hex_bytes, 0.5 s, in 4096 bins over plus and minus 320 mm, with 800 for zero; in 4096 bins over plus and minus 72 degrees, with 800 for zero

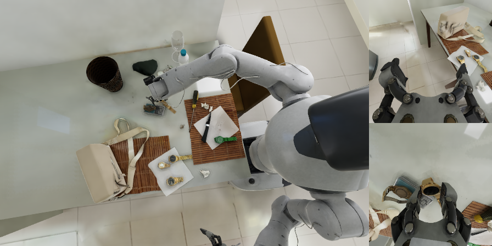R -162 979 399, -17 97 20, 88 7 46, 44. L 44 773 -322, -95 27 14, 15 1 99, 121. Camera 1021, -1 97 24, 100 1 0

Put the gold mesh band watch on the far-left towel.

8987D25C47FD7FE7FFC71800800800800800800000
